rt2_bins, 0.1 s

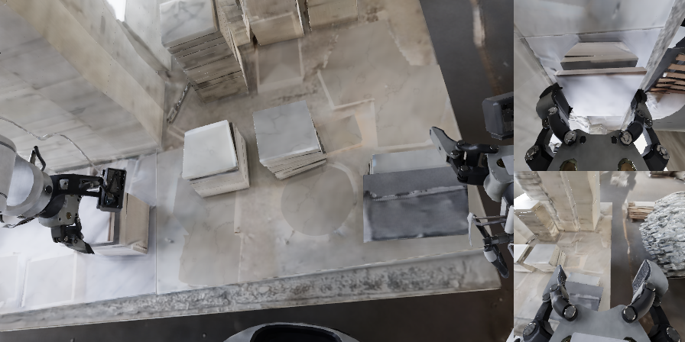R 452 -343 241, 93 26 -27, 27 -96 -1, 120. L 337 289 106, 0 0 -100, -99 -14 0, 111. Camera 193 -213 732, 34 28 -90, 9 -96 -26

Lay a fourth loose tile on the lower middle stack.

0 128 128 128 128 128 128 0 129 127 129 128 128 128 85
